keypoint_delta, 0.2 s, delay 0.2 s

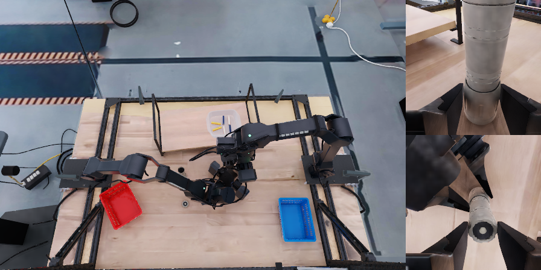R 142 893 317, 0 100 1, -11 -1 99, 25. L 139 979 315, 65 31 70, 73 1 -68, 31. Camera 1005, -1 90 44, 100 1 0

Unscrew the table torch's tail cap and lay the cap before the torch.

R502492498507499534488499471 L500500500477500521523501479
